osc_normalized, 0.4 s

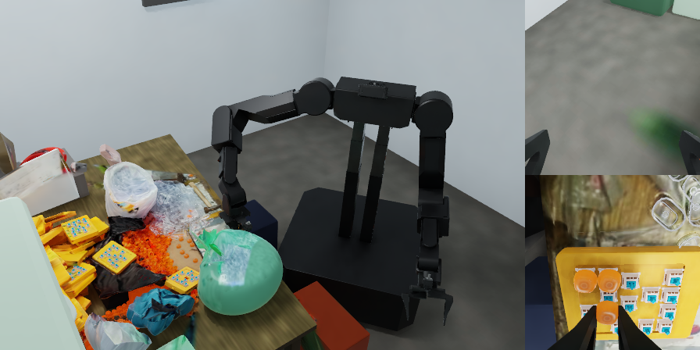R 392 -422 48, 0 0 -100, 78 -62 1, 16. L 609 279 78, 83 9 -55, 1 -99 -15, 99. Base. Camera 1624 100 1222, -78 -26 -56, -32 95 0

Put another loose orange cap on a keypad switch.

[0.010, -0.001, -0.058, -0.003, 0.004, -0.006, 0.74, 0.000, 0.000, 0.000, 0.000, 0.000, 0.000, -0.99, 0.000, 0.000, 0.000]
